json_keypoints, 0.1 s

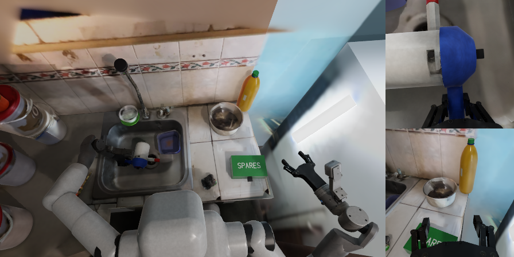R 256 -443 481, 90 33 -28, 34 -94 1, 72. L 432 342 66, -10 -39 -92, -99 14 5, 24. Camera 42 -45 1238, 45 -2 -89, -8 -100 -2
{"right": {"points": [148.1, -482.8, 513.7, 240.6, -400.0, 480.2, 272.4, -486.7, 481.1]}, "left": {"points": [444.2, 388.9, 176.1, 410.7, 345.5, 67.1, 454.2, 339.2, 65.1]}}

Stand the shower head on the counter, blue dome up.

{"left": {"points": [445.4, 389.1, 190.8, 424.8, 343.1, 81.4, 444.6, 340.3, 80.7]}}
